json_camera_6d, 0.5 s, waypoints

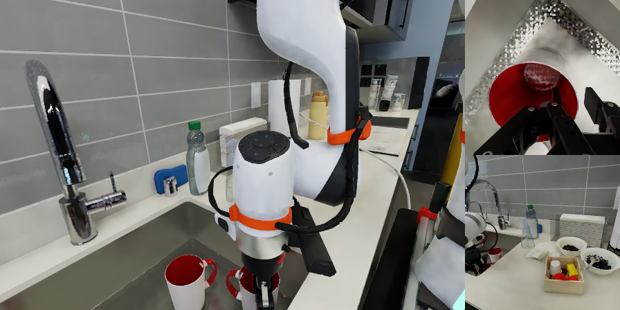R 58 288 452, 4 90 43, -3 43 -90, 32. Camera 519, -4 -94 -33
{"arm": {"position": [0.058, 0.288, 0.452], "rotation": [0.999, -0.027, -0.044, -0.028, 0.434, -0.901], "gripper": 0.032}}

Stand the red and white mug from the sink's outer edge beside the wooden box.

{"arm": {"position": [0.058, 0.288, 0.452], "rotation": [0.999, -0.026, -0.045, -0.029, 0.432, -0.902], "gripper": 0.000}}
